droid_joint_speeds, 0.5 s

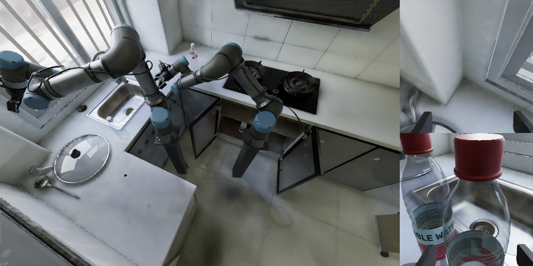R joints -29 -144 -77 -1 137 -32, 360 460 847, -38 82 -43, 91 42 -1, 88. L joints 20 -95 -95 -41 85 7, -77 987 1101, -11 63 -77, 98 18 0, 88. Camera -551 0 1698, 51 7 -86, 7 -100 -4

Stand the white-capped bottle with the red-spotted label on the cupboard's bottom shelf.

[-0.06, 0.05, -0.11, 0.05, -0.01, 0.02, 0.00, 0.00, 0.00, 0.00, 0.00, 0.00, 0.00, 0.00]
